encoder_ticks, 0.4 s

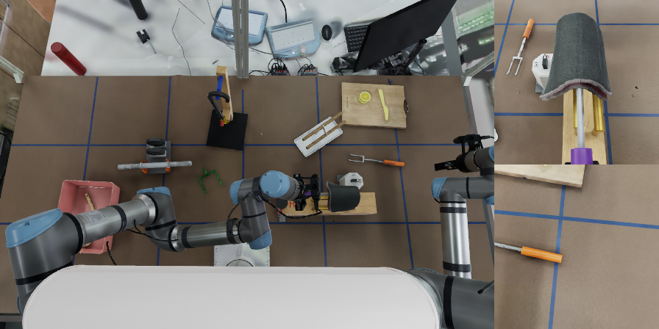R joints 97 -102 106 -92 131 -8, 414 -853 268, 10 -6 -99, 8 -99 7, 87. L joints -19 -161 -93 -90 -107 5, 294 -248 345, 1 -47 -88, -100 -1 0, 21. Camera 146 -32 1460, 23 0 -97, -1 -100 0
3149,884,3256,1006,3540,1961,87,1828,221,993,1026,836,2107,21

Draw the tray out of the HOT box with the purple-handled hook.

3149,884,3256,1006,3540,1961,87,1739,183,1056,1004,808,2026,0
